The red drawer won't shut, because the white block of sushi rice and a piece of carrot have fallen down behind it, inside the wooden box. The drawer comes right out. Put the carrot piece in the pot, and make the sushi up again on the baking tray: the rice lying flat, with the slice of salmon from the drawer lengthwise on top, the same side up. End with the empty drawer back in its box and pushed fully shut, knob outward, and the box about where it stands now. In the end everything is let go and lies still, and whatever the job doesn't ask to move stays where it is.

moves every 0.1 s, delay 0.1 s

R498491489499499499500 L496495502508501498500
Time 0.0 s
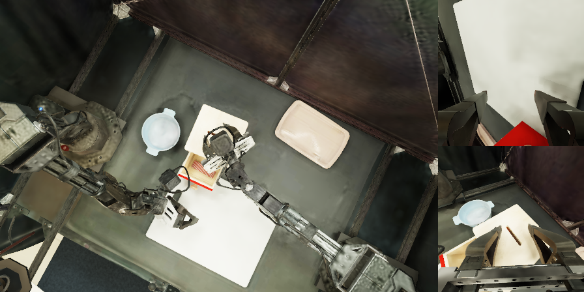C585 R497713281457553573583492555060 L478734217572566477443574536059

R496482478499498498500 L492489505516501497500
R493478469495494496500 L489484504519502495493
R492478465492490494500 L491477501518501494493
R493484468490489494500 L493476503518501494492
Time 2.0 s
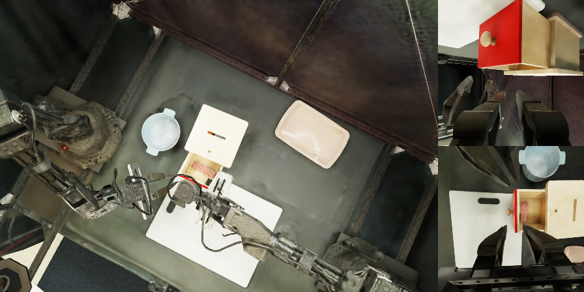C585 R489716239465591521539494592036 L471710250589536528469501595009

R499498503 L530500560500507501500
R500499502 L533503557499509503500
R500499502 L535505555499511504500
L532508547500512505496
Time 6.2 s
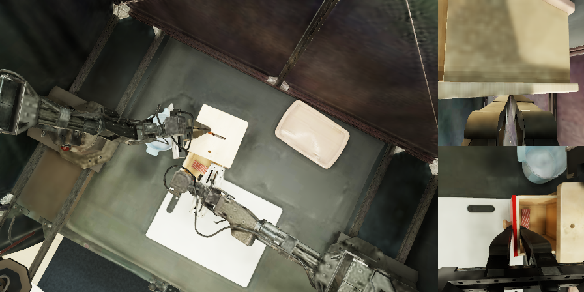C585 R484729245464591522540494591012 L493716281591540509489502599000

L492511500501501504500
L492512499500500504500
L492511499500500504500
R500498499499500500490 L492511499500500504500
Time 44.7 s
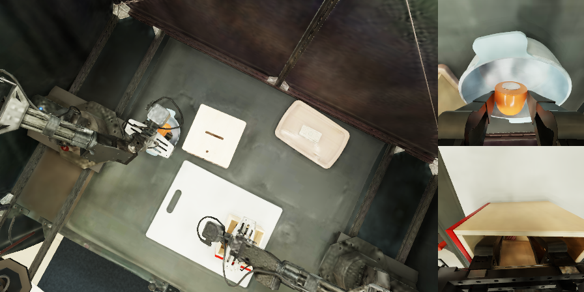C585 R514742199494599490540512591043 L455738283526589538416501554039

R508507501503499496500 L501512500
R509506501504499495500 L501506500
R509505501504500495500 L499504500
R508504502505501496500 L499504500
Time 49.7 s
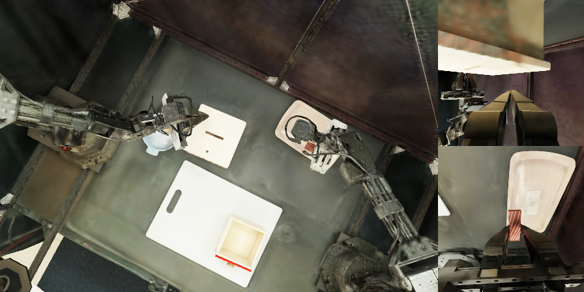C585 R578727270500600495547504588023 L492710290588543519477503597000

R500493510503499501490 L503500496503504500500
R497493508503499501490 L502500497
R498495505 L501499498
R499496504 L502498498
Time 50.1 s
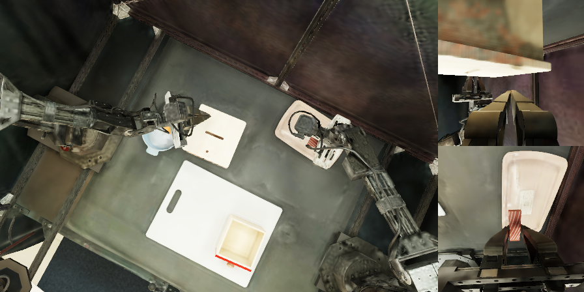C585 R578727272500600497547503588023 L492710290589543517480501598000

R499498502 L501498498
R500498501 L501498499
hold
hold
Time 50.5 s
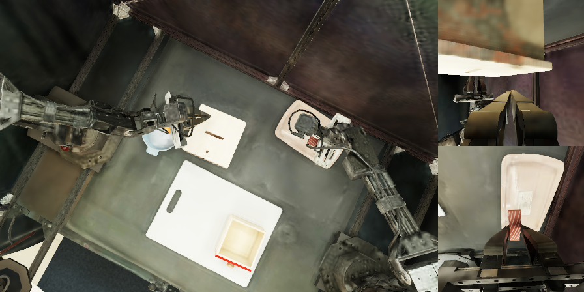C585 R577726272499600498547502588023 L492710289589542517481501598000

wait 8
R498509509
R496517518
R495525525
R495527527
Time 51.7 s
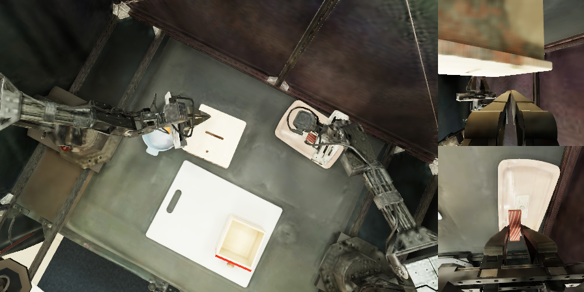C585 R576730278499600498546502589023 L492710289589542517481501598000

R497528520
R498527515
R500524508
R501521504
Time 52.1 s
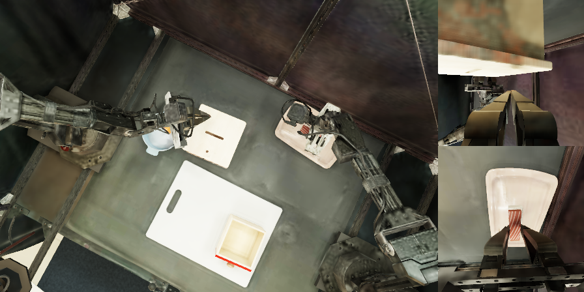C585 R575737283499600498546502589023 L492710289589542517481501598000

R502515502
R502510500
R502507499
R502506498
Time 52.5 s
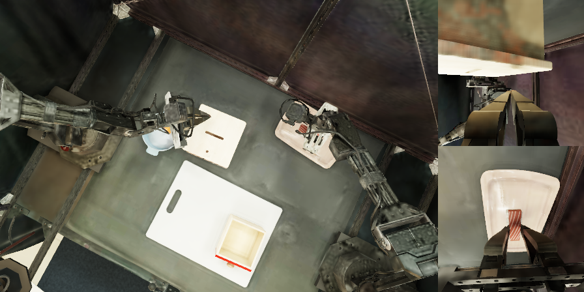C585 R574740284499600499546501589023 L492710289589542517481501598000

R502506499
R502504499
R501502500
hold
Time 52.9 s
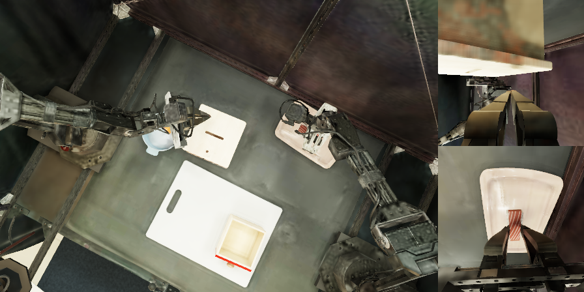C585 R575741283499600498546502589023 L492710289589542517481501598000

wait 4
R500500500500500500515
R500500500500500500515
R500500500500500500512
hold
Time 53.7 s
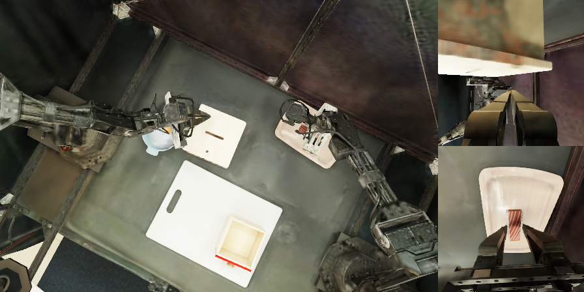C585 R575741283499600498547502589036 L492710289589542517481501598000

hold
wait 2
R500487500
R500474500
R495463492501500501500
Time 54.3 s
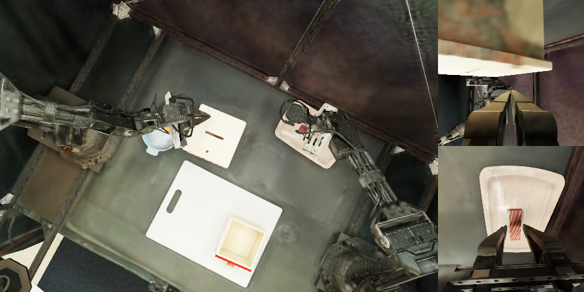C585 R575739282500600496547504588036 L492710289589542517481501598000

R488457485503499502500
R478463469505499504500
R468472453504498506500
R463477446504497506500
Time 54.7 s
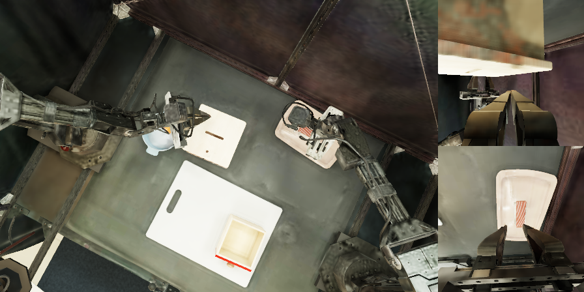C585 R570727274496600500546502589036 L492710289589542517481501598000

R464480444504497506500
R466481444504497506500
R466482444504498506500
R466485443504498506500
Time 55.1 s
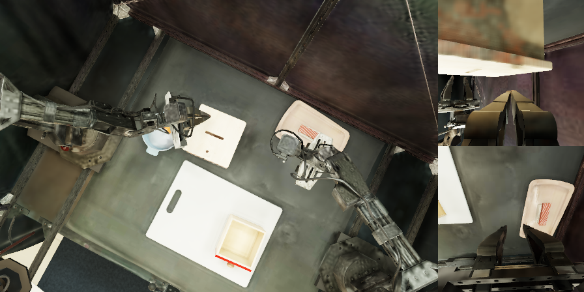C585 R557719253488599505544501590036 L492710289589542517481501598000

R466487443504497506500
R467490442504497506500
R467492441503497506500
R467496442504497506500
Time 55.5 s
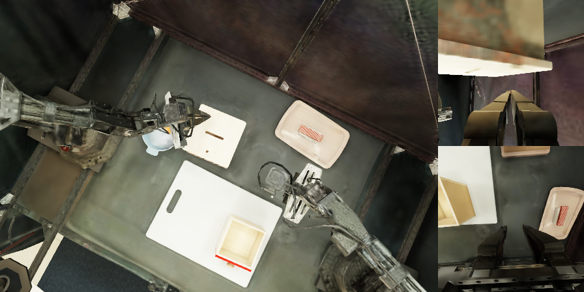C585 R547715236481598509543500590036 L492710289589542517481501598000

R467498443504496506500
R467501442504496505500
R468503442504496505500
R468504443504496505500
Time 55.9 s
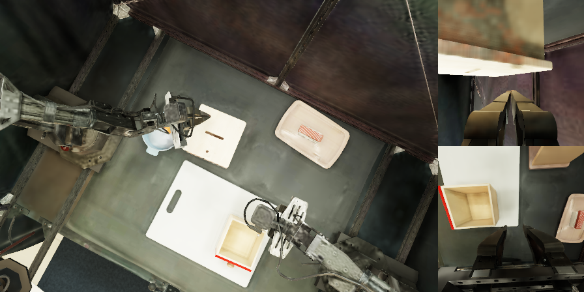C585 R535713216473595513541499591036 L492710289589542517481501598000

R469506442504496505500
R469506443504496505500
R469507443505495505500
R472507450505495504500
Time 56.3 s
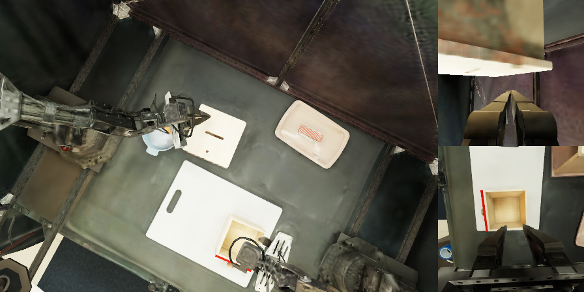C585 R523714196465592516540499592036 L492710289589542517481501598000

R475507455504495503500
R484505473503496502500
R490502488502497501500
R495501497
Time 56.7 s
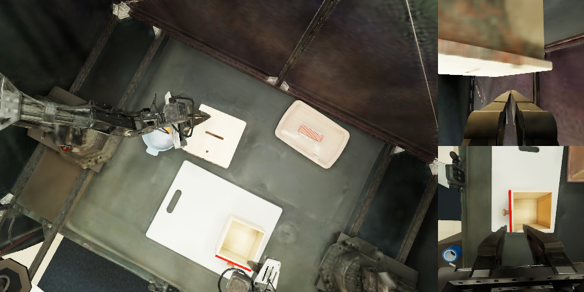C585 R518715185463591518536497593036 L492710289589542517481501598000

R496501499
R497501499
R497501499
R497500499
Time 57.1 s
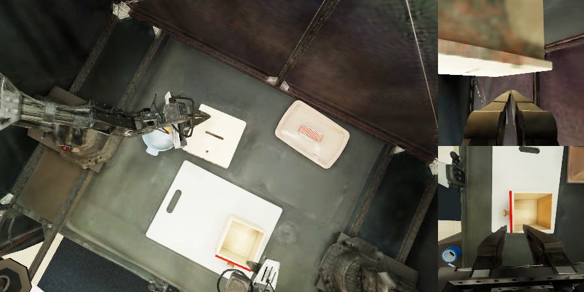C585 R518716185463591518536496593036 L492710289589542517481501598000

R498500498
R498500498
hold
hold
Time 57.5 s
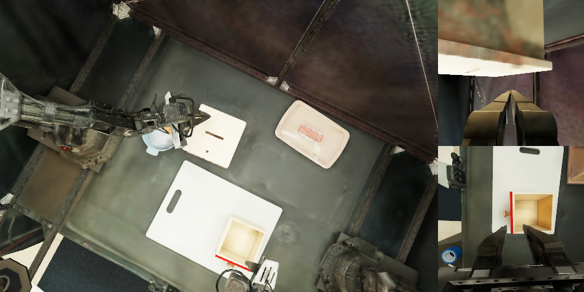C585 R517716185462591518536496593036 L492710289589542517481501598000

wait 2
R495511502
R490524503500501500500
R489530505
R491531506500502499500
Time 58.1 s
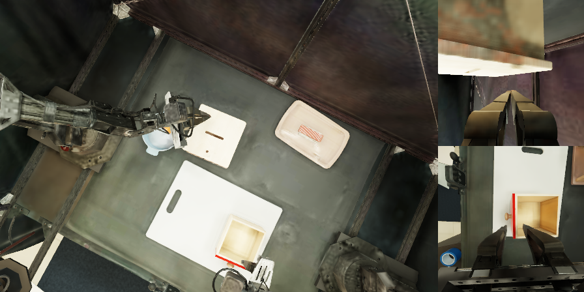C585 R513721184461591518536497593036 L492710289589542517481501598000

R494527507
R496524508
R500515507
R503508505
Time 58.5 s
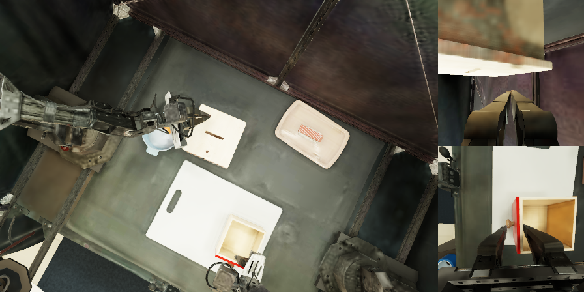C585 R510729185462591518537497593036 L492710289589542517481501598000

R505504505500501499463
R505503504500501499463
R506504504501501499477
R505503503500501499488
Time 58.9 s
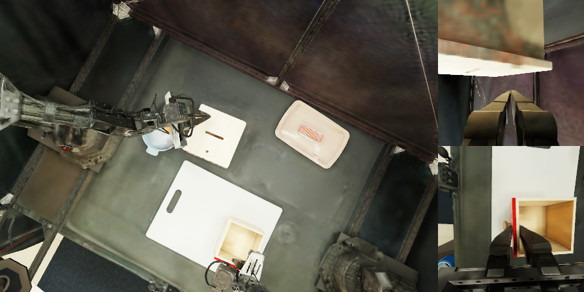C585 R510729186461590518537497593012 L492710289589542517481501598000

R505503503500501499488
R504502503500500499488
R501490505
R498477507
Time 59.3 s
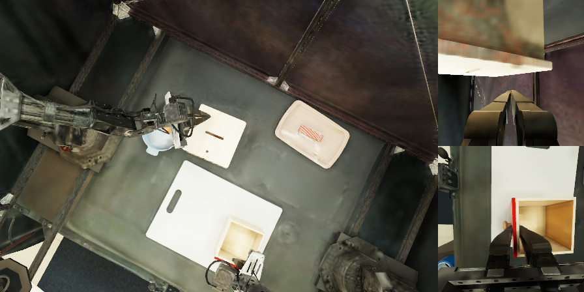C585 R512729187464591518537496593012 L492710289589542517481501598000

R482475518 L500507500
R464475529499501504490 L500514500
R453483538498501504490 L499518500
R451489542497502504490 L496522500
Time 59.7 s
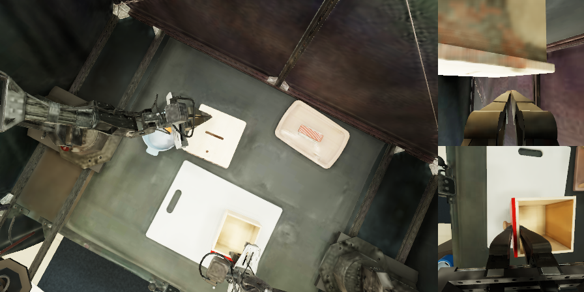C585 R503724197465592517537497593012 L493713289590541517481501598000

R450491542497502504490 L496519500
R449492543497501505490 L496517500
R448491543497501505490 L496517500
R450491543497501505490 L495516500
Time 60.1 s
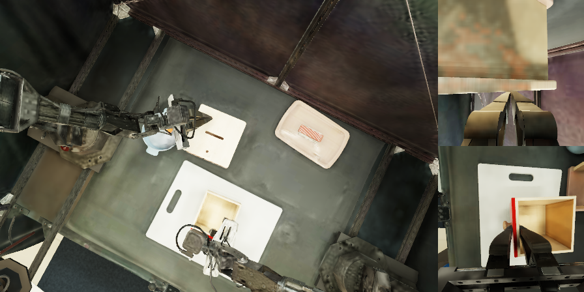C585 R489726211464592515538500593012 L494716289590541517481501598000

R459493543496501505490 L495513501
R468494542496501506490 L494513500500500503500
R480495539495501507490 L493513500500500504500
R489497535494502507490 L492512500499500504500
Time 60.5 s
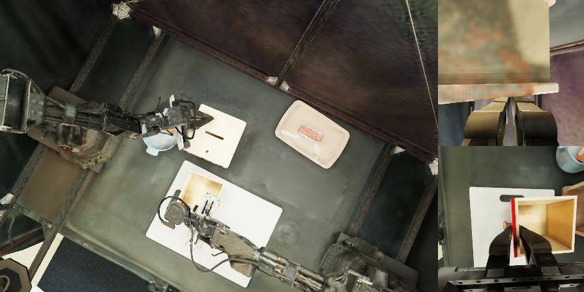C585 R480728226461592509538507592012 L494716289591538517481501598000

R493495521496502506490 L492513500499500504500
R493492510498502504490 L492512500499500504500
R492491502500501503490 L492512500500500504500
R492490500500500503490 L493512500500500504500
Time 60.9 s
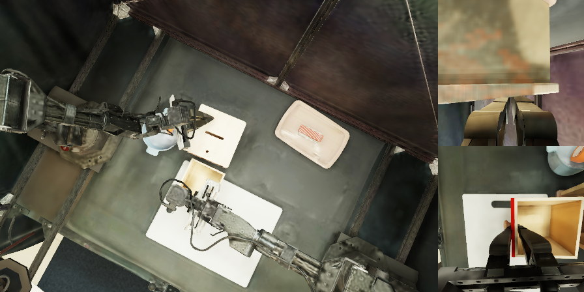C585 R480729230460592507539510591012 L494716289591538517481501598000

R493490500501500503490 L493512500500500504500
R492490499500500503490 L493511500500500504500
R493490500501500503490 L493511500500500504500
R494491500 L493511500500500504500
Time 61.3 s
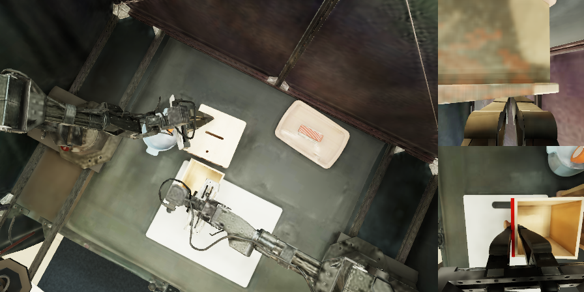C585 R479729230459591507540511591012 L494716289591538517481501598000

R496493500 L493511500500500504500
R497495500 L492512500500500504500
R498496500 L493511500500500504500
R498496499 L493511500500500504500
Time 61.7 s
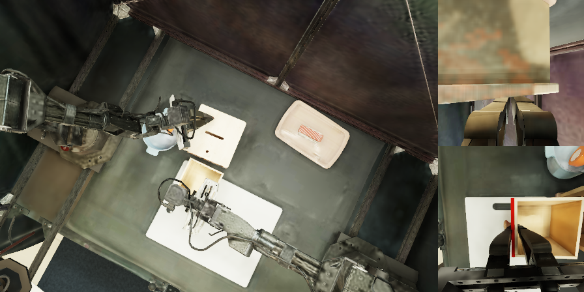C585 R478728231458591507540511591012 L494716289591538517481501598000

R499497499 L493511500500500504500
R499497499 L493511500500500504500
R500498499 L493511500500500504500
R500497500 L492512500500500504500
R500498500 L492511500500500504500
R500498500 L493512500500500504500
L493511500500500504500
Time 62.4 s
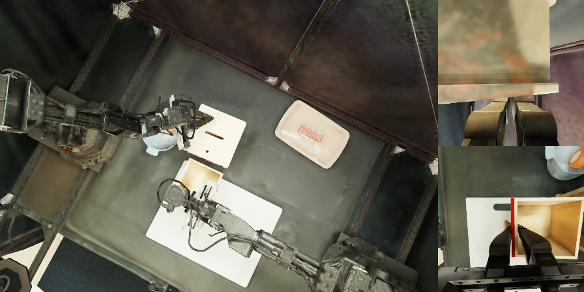C585 R478727230458590508539511591012 L494716289591538517481501598000

L493511500500500504500
L493511500500500504500
L493511500500500504500
L493511500500500504500
R499500501496499501490 L493511500500500504500
R498499503493499502490 L493511500500500504500
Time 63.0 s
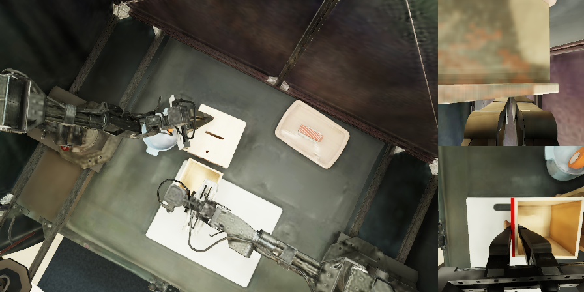C585 R478727230458590506539512591012 L494716289591538517481501598000

R498500506491499502490 L493511500500500504500
R499503509490500501490 L493511500500500504500
R501507508493501500490 L493511500500500504500
R502510505495501499490 L493512500500500504500
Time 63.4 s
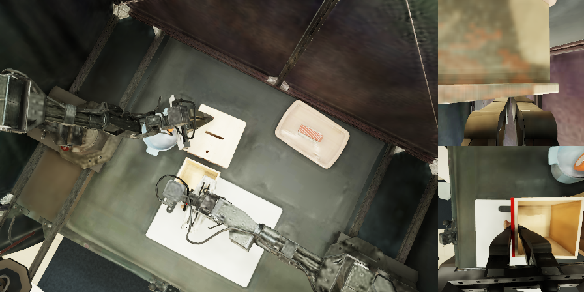C585 R476724231454589498537522590012 L494716289591538517481501598000

R502509502 L493511500500500504500
R502509503 L493512500500500504500
R503509506 L493511500500500504500
R504509510 L493511500500500504500
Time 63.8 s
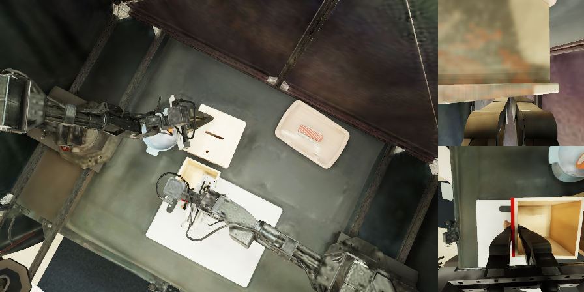C585 R477725231454589496537523590012 L494716289591538517481501598000

R506507513 L493511500500500504500
R506505513 L493511500500500504500
R506505512 L493511500500500504500
R506506511 L493511500500500504500
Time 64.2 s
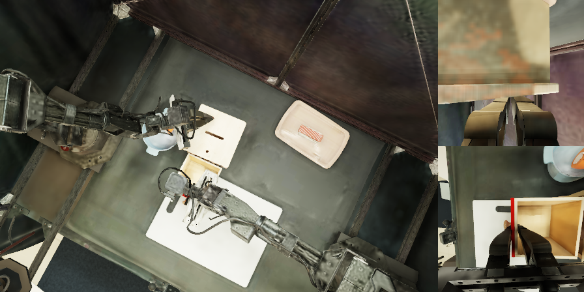C585 R478725234455589496537523590012 L494716289591538517481501598000

R504506509 L493511500500500504500
R504505509 L493511500500500504500
R503505507 L493511500500500504500
R503506504 L493511500500500504500
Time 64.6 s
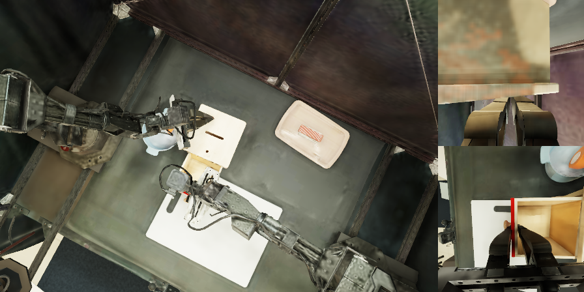C585 R478725236455589496537523590012 L494716289591538517481501598000

R502503503 L493511500500500504500
R502502502 L493511500500500504500
R501500500 L493511500500500504500
R500498500501500499490 L493511500500500504500
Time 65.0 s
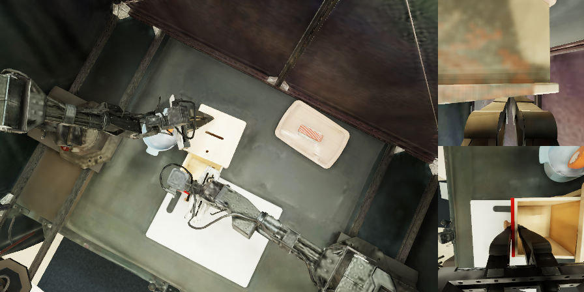C585 R479725236455589496537523590012 L494716289591538517481501598000

R501499500 L493511500500500504500
L493512500500500504500
L493511500500500504500
R499499499 L493511500500500504500
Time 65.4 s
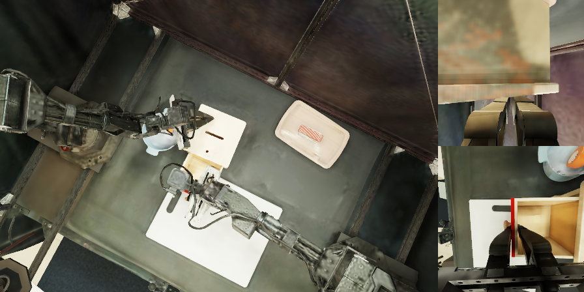C585 R479725236456590497538522590012 L494716289591538517481501598000

L493511500500500504500
L493511500500500504500
L493511500500500504500
L493511500500500504500
R499499499 L493511500500500504500
R499499499 L493511500500500504500
L493512500500500504500
L493511500500500504500
L493511501500500504500
L493511501500500504500
L493511500500500504500
L493511500500500504500
R500501501502501499490 L493511499500500504500
R499501502504501498490 L493511500500500504500
R499503502505501498490 L493511500500500504500
R499505501506501497490 L493511501500500504500
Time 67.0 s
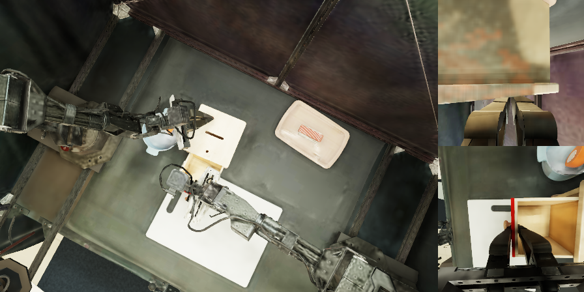C585 R479726236458591501540518590012 L494716289591538517481501598000

R499506502506500497490 L493511500500500504500
R499507502506500497490 L493511500500500504500
R499509503506500497490 L493511500500500504500
R499509504506500497490 L493511500500500504500
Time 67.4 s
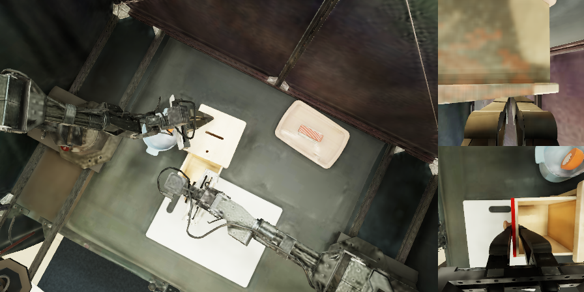C585 R479726236460591506541512591012 L494716289591538517481501598000

R498509505504500498490 L493511500500500504500
R497508505 L493511500500500504500
R498507505 L493511500500500504500
R499507503 L493511500500500504500
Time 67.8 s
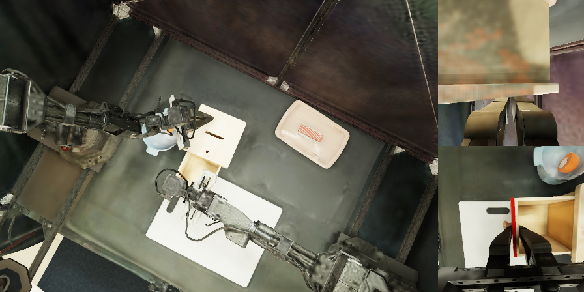C585 R478727237461592509541508591012 L494716289591538517481501598000

R501506504 L493511500500500504500
R501506503 L493511500500500504500
R501506503 L493511500500500504500
R502507503 L493511500500500504500
R501506503 L493511500500500504500
R502505502 L493511500500500504500
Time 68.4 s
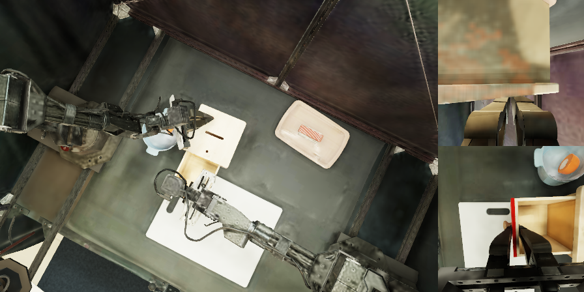C585 R477727237461591510540508591012 L494716289591538517481501598000

R502505502 L493511500500500504500
R503504501 L493510500500500504500
R503504501 L493510500500500504500
R503503501 L493511500500500504500
R503503501 L493511500500500504500
R503503501 L493511500500500504500
R502502501 L493511500500500504500
R502501502 L493511500500500504500
R502502501 L493510500500500504500
R502501502 L493511500500500504500
R502501502 L493511500500500504500
L493511500500500504500
R502501502 L493511500500500504500
R502502501 L493511500500500504500
L493511500500500504500
L493511500500500504500
R502501501 L493511500500500504500
R501500502 L493511500500500504500
L493511500500500504500
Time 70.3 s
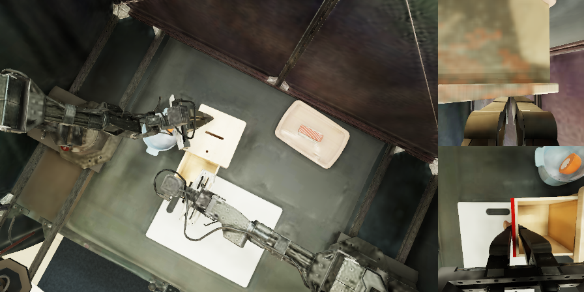C585 R477728237461592509540508591012 L494716289591539517481501598000

L493511500500500504500
L493511500500500504500
R497497496 L493511500500500504500
R494497492 L493511500500500504500
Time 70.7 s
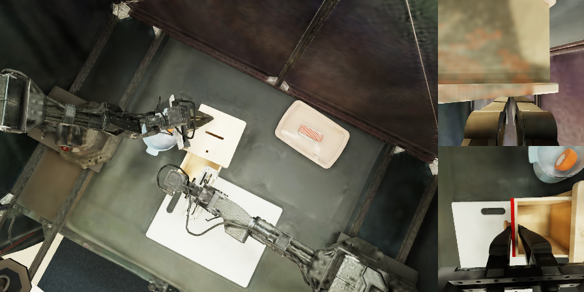C585 R479729240462592510542507590012 L494716289591539517481501598000

R494497492 L493511500500500504500
R497497495500497501490 L493511499500500504500
R500497498500497500490 L493511500500500504500
R504498501499497500490 L493511500500500504500
R506498504 L493511500500500504500
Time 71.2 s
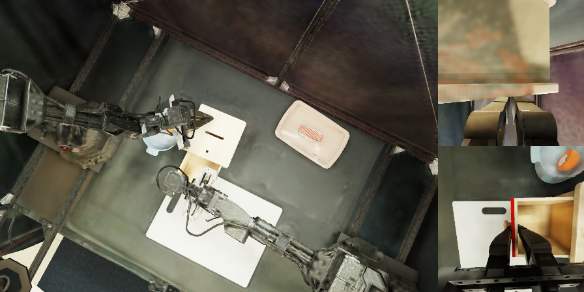C585 R479729239462592509540508591012 L494716289591539517481501598000

R507498508499498500490 L493511500500500504500
R509498512 L493511500500500504500
R511498516 L493511500500500504500
R512499519500500499490 L493511500500500504500
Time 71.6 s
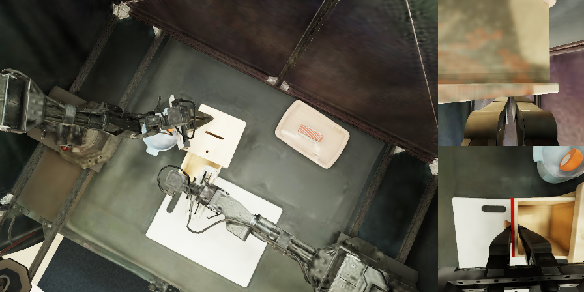C585 R480729241462592507537509592012 L494716289591539517481501598000

R512498524 L493511500500500504500
R512497527 L493512500500500504500
R512497531 L493511500500500504500
R513498532 L493511500500500504500
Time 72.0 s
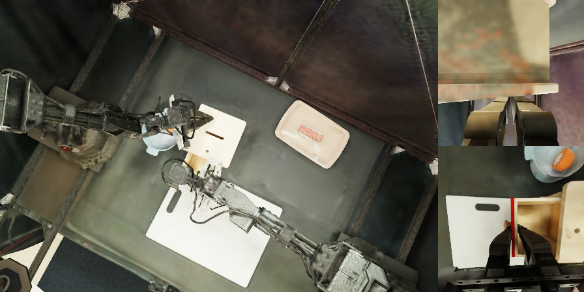C585 R483729246463593506536508593012 L494716289591539517481501598000

R510498525 L493512500500500504500
R506498517 L494510500500500504500
R504499510 L493512500500500504500
R503498508 L493511499500500504500
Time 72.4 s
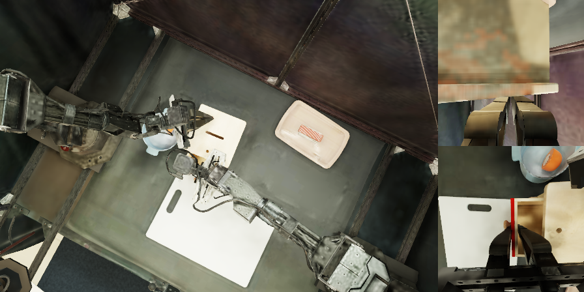C585 R485729251463593506537508593012 L494716289591539517481501598000

R502499506 L493511500500500504500
R501499505 L493512500500500504500
R501500503 L493511500500500504500
L493511500500500504500
